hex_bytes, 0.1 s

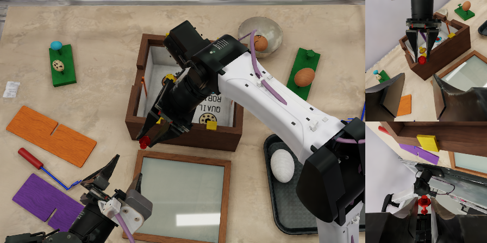R -70 671 259, -62 75 -25, 75 47 -46, 22. L -101 624 176, 49 11 87, 74 47 -48, 48. Camera 855, 0 92 40, 100 0 0

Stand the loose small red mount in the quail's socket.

7F77F97F98067F77F0DE5800800800800800800791
